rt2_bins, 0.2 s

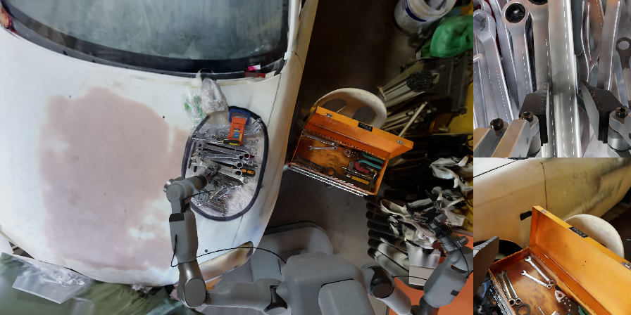R 300 -457 132, 90 35 -26, 36 -93 -1, 100. L 547 358 49, 25 -46 -85, -72 50 -48, 27. Camera 514 274 1492, 5 -1 -100, -16 -99 0

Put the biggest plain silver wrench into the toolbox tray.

0 128 128 128 128 128 128 0 128 128 128 128 128 128 187
